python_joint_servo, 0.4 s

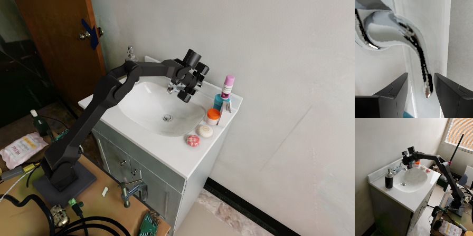R joints -10 141 122 -21 0 -90, 648 -121 68, 75 -14 -64, 63 -12 77, 29. Camera -51 -436 574, 62 37 -69, 58 -81 9
arm.servo_j([-0.183, 2.458, 2.128, -0.372, 0.001, -1.564])
arm.gripper.move(0.029)

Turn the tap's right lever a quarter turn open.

arm.servo_j([-0.195, 2.361, 1.933, -0.271, -0.031, -1.590])
arm.gripper.move(0.030)
